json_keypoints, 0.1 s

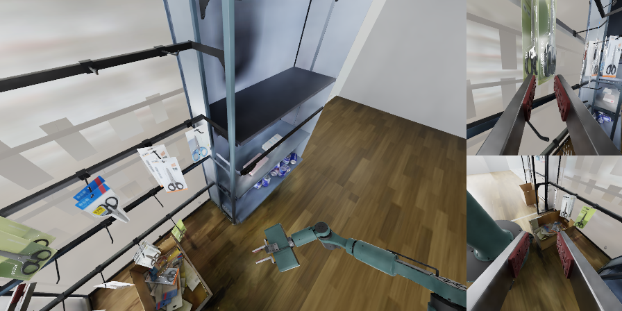R 444 -98 621, -23 85 -48, 96 26 0, 30. L 331 591 799, 96 8 25, 9 -100 1, 20. Base. Camera 303 0 1383, 68 0 -73, 0 -100 0
{"right": {"points": [471.8, -199.6, 677.9, 419.7, -104.4, 620.8, 468.2, -91.2, 620.7]}, "left": {"points": [215.4, 581.2, 769.1, 332.9, 571.5, 799.2, 329.5, 611.2, 798.9]}, "base": [0.0, 0.0, 0.000]}

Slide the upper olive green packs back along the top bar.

{"right": {"points": [471.9, -199.4, 677.8, 419.8, -104.2, 620.8, 468.0, -91.1, 620.6]}, "left": {"points": [204.9, 574.8, 770.6, 323.1, 567.3, 798.3, 319.1, 606.7, 797.9]}}
